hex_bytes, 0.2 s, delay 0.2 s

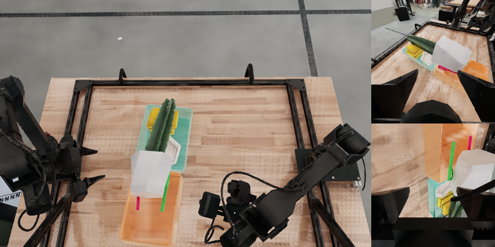R 61 830 143, -56 76 34, -78 -62 10, 79. L -281 786 257, 74 59 33, 40 1 -92, 79. Camera 1010, -2 90 45, 100 2 0

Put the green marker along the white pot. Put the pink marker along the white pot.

done
